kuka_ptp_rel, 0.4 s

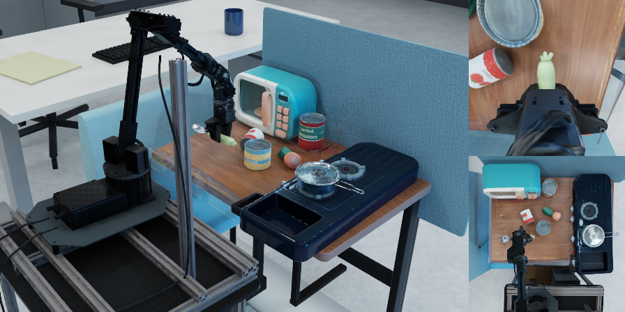R joints 13 15 23 2 48 97, 306 79 63, 1 1 -100, -99 -10 -1, 22. Camera -464 -926 693, 55 68 -48, 78 -63 0

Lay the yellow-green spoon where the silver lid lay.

PTP_REL {A1 -9.60, A2 -5.86, A3 7.08, A4 0.37, A5 -0.89, A6 -13.84}
GRIP(0.0)
